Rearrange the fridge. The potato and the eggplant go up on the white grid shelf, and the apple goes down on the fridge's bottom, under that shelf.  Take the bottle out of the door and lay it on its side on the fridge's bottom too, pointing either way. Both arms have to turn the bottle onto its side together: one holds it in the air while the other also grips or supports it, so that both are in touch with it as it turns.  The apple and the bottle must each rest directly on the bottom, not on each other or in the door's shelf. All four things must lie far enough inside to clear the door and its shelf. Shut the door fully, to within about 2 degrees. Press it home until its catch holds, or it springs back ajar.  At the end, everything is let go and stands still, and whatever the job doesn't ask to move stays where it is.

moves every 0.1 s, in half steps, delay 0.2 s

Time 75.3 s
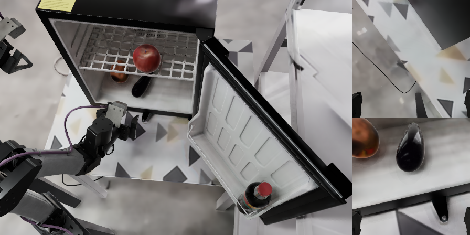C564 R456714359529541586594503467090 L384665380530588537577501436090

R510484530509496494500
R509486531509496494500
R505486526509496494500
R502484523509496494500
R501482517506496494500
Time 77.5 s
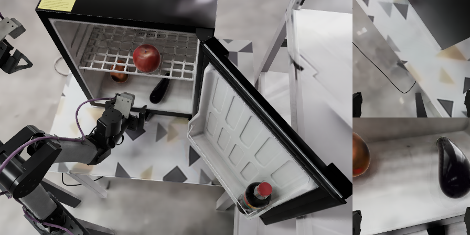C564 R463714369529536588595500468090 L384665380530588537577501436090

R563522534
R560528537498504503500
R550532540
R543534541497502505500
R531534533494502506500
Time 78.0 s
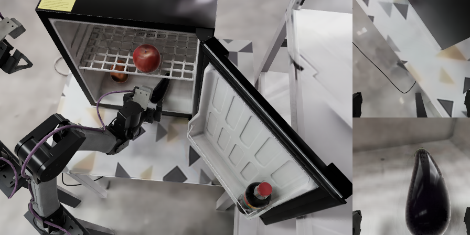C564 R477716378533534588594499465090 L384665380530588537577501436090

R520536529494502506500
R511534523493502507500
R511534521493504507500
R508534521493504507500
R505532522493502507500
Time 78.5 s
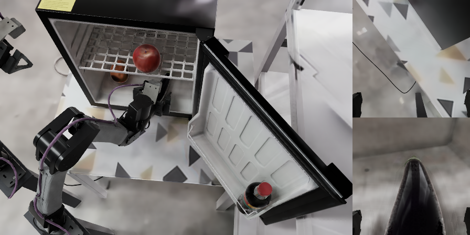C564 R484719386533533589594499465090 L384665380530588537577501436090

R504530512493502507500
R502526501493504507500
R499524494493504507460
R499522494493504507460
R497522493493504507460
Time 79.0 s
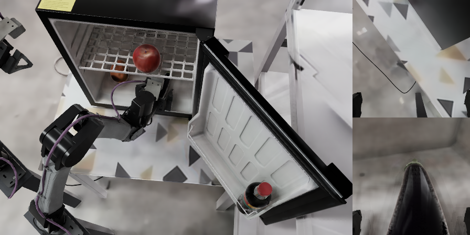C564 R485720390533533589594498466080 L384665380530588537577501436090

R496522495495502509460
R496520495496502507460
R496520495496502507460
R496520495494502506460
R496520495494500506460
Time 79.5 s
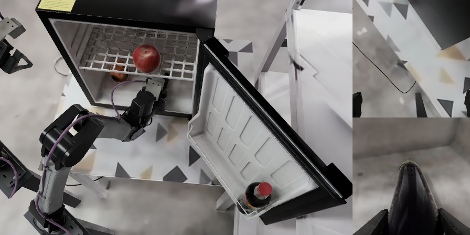C564 R486721389534533588594499465042 L384665380530588537577501436090

R496510495494500506490
R496500495494500506490
R496484495495500504490
R494468494495500504490
R494470494
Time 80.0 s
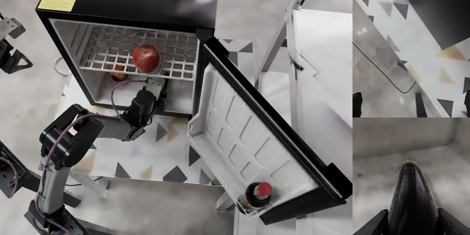C564 R486721390534534588593500464042 L384665380530588537577501436090

R496472495
R498472496
R498474499
R498472499
R498472499
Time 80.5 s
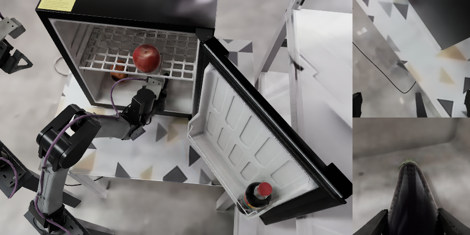C564 R485720389533537587593501464042 L384665380530588537577501436090

R498474499
R500474500
R502476501505500496490
R503478502506500494490
R505478503506500494490
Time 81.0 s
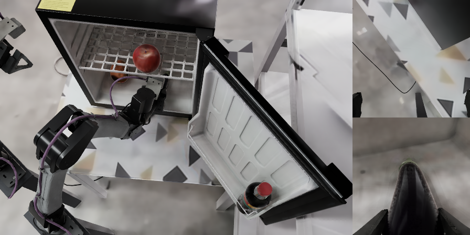C564 R485720388532540586593502464042 L384665380530588537577501436090

R504480505506500494490
R504482505506500494490
R504484505506500494490
R502486504506500494490
R503490502
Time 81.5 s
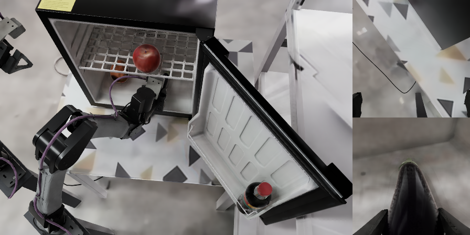C564 R485719388533539586593502464042 L384665380530588537577501436090

R502494501
hold
hold
hold
hold
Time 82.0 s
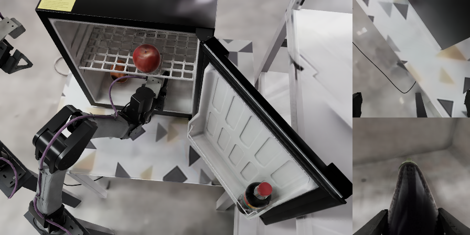C564 R485717389534536587593500464042 L384665380530588537577501436090

R491496476
R483488452499500502490
R476476431
R474462428500500500490
R478456425
R487474449
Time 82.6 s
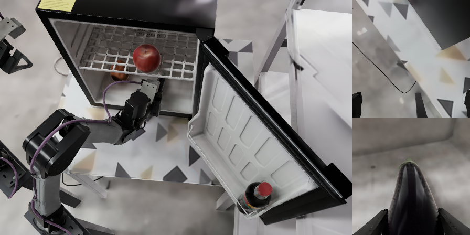C564 R481716382533538586593502463041 L384665380530588537577501436090

R477466439499500502490
R464460421496502502490
R450442399495502504490
R451424397498502503490
R448428402498502503490
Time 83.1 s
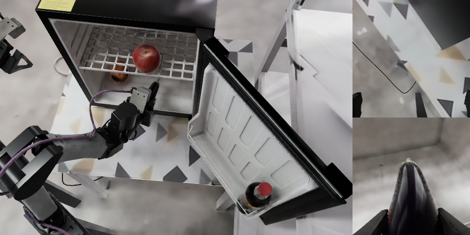C564 R475704367536535586592500461041 L384665380530588537577501436090

R443446402493502507490
R436462406490502513490
R435464411490502513490
R439470434489502514490
R446478457489500517490
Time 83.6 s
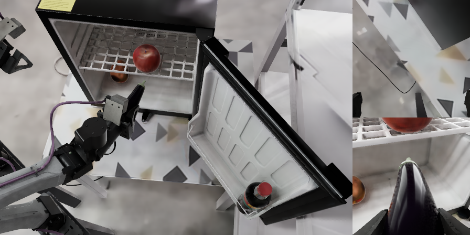C564 R465679347542525587590497457041 L384665380530588537577501436090

R457484494488498519490
R466472521489496517490
R471464550492496514490
R482466564494498510490
R491478572493500512490
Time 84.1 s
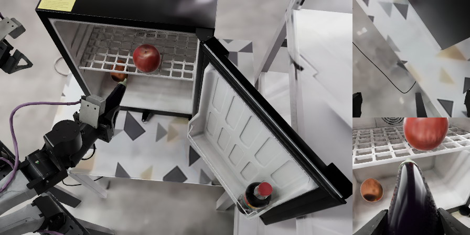C564 R453667343539524589592498460041 L384665380530588537577501436090

R499490574493502512490
R503490579492504509490
R502486584496504507490
R507488565497506505490
R510492567497506505490
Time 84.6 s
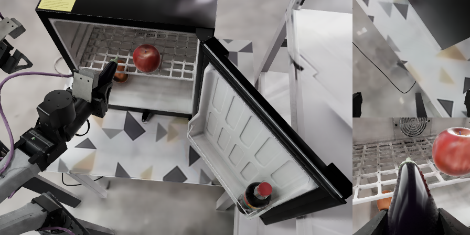C564 R448661358534527590594500465041 L384665380530588537577501436090

R512490576498506503490
R509488592498504503490
R509494574
R511500573496504502490
R514506577496504502490
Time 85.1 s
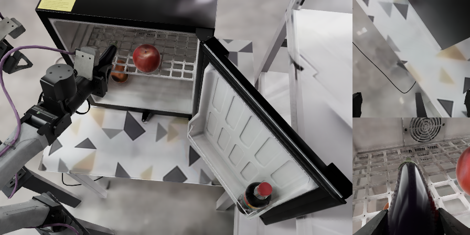C564 R447660373533530589594500466041 L384665380530588537577501436090

R513510593495502504490
R512516576495502504490
R513520567493504503490
R515518559493504503490
R515516559496504502490
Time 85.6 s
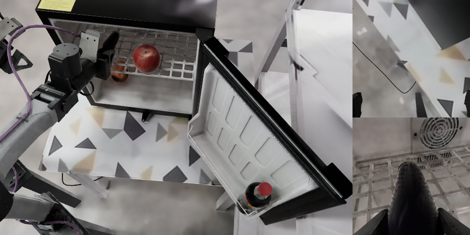C564 R448662386532533589594500466041 L384665380530588537577501436090

R514524553493504503490
R511528542492504505490
R511526535495502504490
R511526528495502504490
R512528526
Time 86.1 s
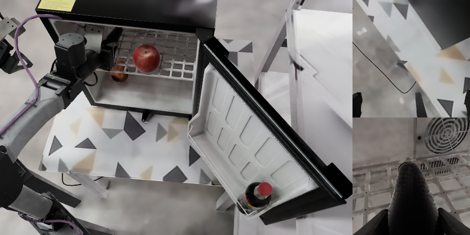C564 R449664395533534588594499465041 L384665380530588537577501436090

R514528527
R514526527
R514522527
R513516525
R511514521501502503526
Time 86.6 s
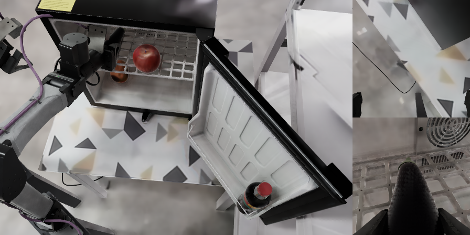C564 R450667397533537587594499465041 L384665380530588537577501436090

R510514518499502502526
R510514518499502502523
R508516517
R509520515
R509520512
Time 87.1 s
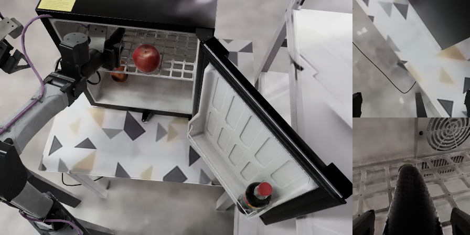C564 R450667398533535588594499465066 L384665380530588537577501436090

R506514506
R503506502
hold
hold
hold
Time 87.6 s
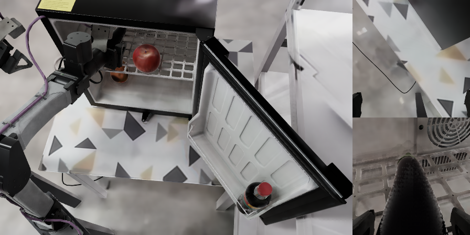C564 R451669400533536587594500465066 L384665380530588537577501436090

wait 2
R491494476
R483484455
R476476429
R472466408
R476468424
R491478424502498501500
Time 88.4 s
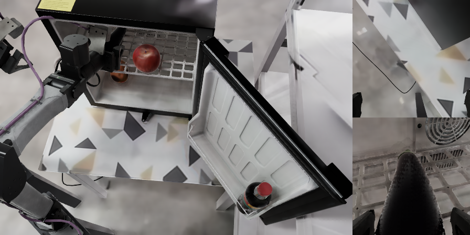C564 R449667394533536587594500465066 L384665380530588537577501436090

R504494420499496502500
R512508411496494502500
R520500411500492500524
R516494413504490498524
R518498414505488496513
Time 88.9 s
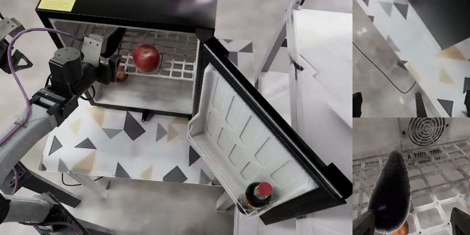C564 R451661380535533588593501462071 L384665380530588537577501436090

R506504438502486497500
R508502441505486496500
R511502441506484494500
R516504428506484494500
R509496444507486493500
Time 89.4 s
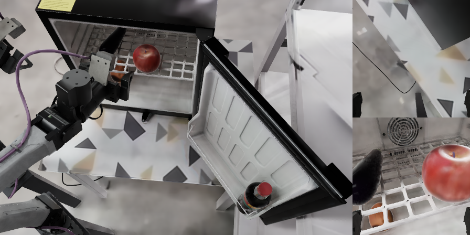C564 R459659365535530589593502463089 L384665380530588537577501436090

R505492454510484492500
R504496460510484492500
R505502461507484493500
R512502472507488493500
R506500490508486491500
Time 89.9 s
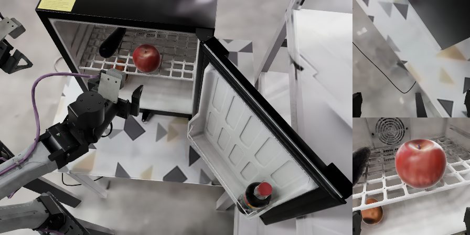C564 R466659354534526591593503464089 L384665380530588537577501436090

R500504500505486491500
R498514511503488495500
R495518516499490497500
R496518518499492497500
R497514517499494497500
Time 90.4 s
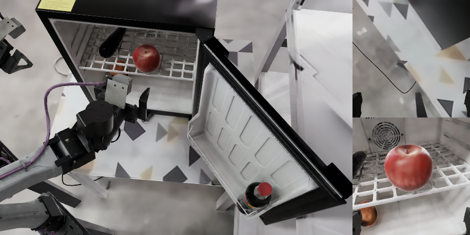C564 R470658352532521592594502467089 L384665380530588537577501436090

R496508518500494496500
R495504520500496496500
R496500518501496494500
R497496512501498494500
R497492505503498495500
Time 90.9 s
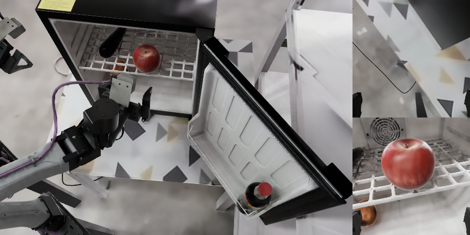C564 R471661354530523593595503468089 L384665380530588537577501436090

R495488504503498495500
R495490504503496495500
R493490503501496494500
R493492503
R493494503
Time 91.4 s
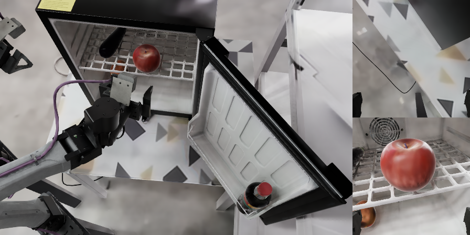C564 R472661355531522593595502468089 L384665380530588537577501436090

R494496501
R497496501
R497498501
hold
hold
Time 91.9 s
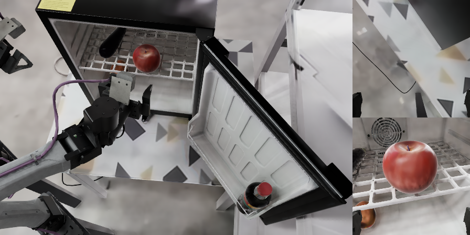C564 R471661356530521593595501469089 L384665380530588537577501436090

hold
R504502517
R510506534
R516514554
R524524564
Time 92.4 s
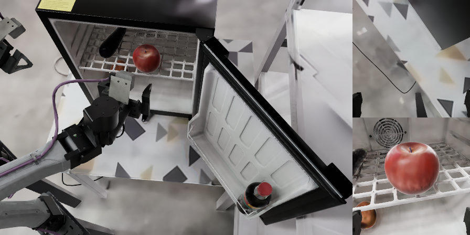C564 R471660357529521594596500471089 L384665380530588537577501436090

R530526566498506503500
R533520565501508503500
R532514559502508501500
R529514553503508502500
R526514542501508503500
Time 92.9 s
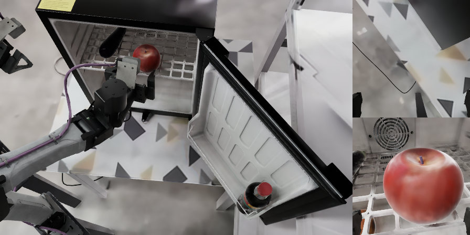C564 R473664371526521594596499474089 L384665380530588537577501436090

R523514535500508504500
R522512530500508504500
R519514530500506504500
R518516528500506504500
R518520528499506506500
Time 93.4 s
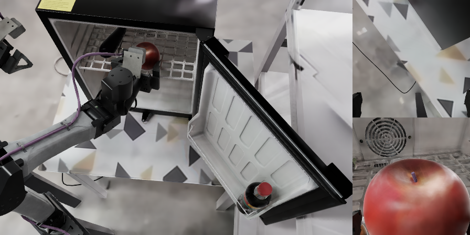C564 R476664379527520594596498472089 L384665380530588537577501436090

R515518518499506506500
R513514510499506506500
R511514502500506504460
R509512501500506504460
R509514501500506504460
